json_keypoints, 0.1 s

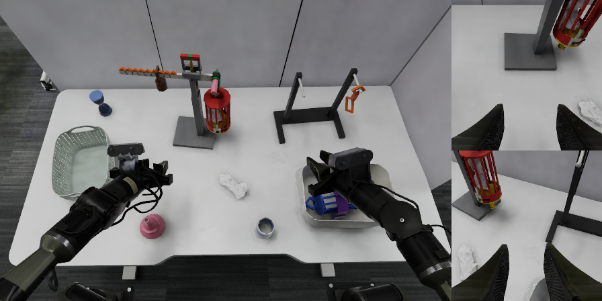R 291 -198 245, 78 41 -47, 46 -89 -1, 29. L 305 181 194, 69 -25 -68, -20 -97 16, 43. Camera -1 11 857, 46 0 -89, -1 -100 0
{"right": {"points": [197.1, -246.4, 300.8, 280.2, -175.9, 245.0, 302.4, -219.2, 244.5]}, "left": {"points": [222.5, 211.7, 275.9, 299.0, 151.0, 199.4, 311.3, 211.9, 189.3]}}

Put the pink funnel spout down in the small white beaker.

{"right": {"points": [197.1, -246.4, 300.8, 279.8, -175.1, 245.1, 302.7, -219.8, 244.5]}, "left": {"points": [202.4, 214.8, 265.3, 271.7, 160.8, 177.6, 280.6, 223.1, 169.3]}}
